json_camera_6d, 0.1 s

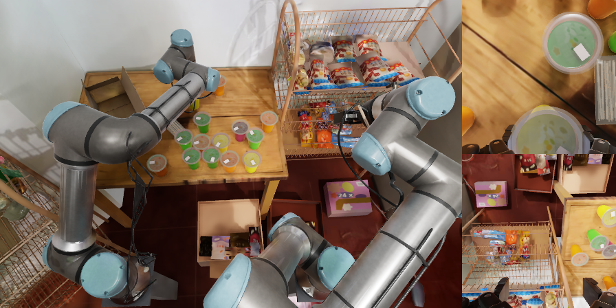R 349 -95 802, -2 1 100, -100 2 -2, 88. L -169 -255 1239, 0 48 88, -76 57 -31, 75. Camera 1066, 0 -48 -88
{"right": {"position": [0.349, -0.095, 0.802], "rotation": [0.024, 1.000, -0.013, -0.999, 0.024, -0.022], "gripper": 0.088}, "left": {"position": [-0.169, -0.255, 1.239], "rotation": [0.649, 0.666, -0.367, -0.761, 0.571, -0.309], "gripper": 0.075}}

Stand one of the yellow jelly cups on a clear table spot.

{"right": {"position": [0.349, -0.095, 0.802], "rotation": [0.024, 1.000, -0.013, -0.999, 0.024, -0.022], "gripper": 0.088}, "left": {"position": [-0.155, -0.261, 1.265], "rotation": [0.662, 0.657, -0.362, -0.750, 0.581, -0.316], "gripper": 0.035}}
